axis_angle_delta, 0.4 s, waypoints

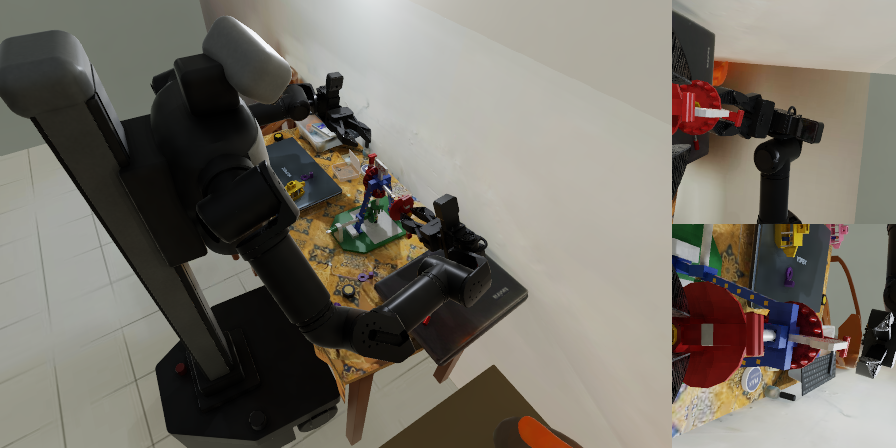R 456 -127 174, 2 93 -36, 99 4 16, 24. L 444 120 260, 5 -100 -1, -99 -5 9, 41. Camera -62 -707 959, 30 60 -74, 89 -45 0

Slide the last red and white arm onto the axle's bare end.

right position: -0.1 2.3 0.8; rotation: 0.82 0.54 0.20 6.7; gripper: 0.0
left position: 0.0 0.0 0.0; rotation: -0.62 0.40 -0.68 0.1; gripper: 4.2
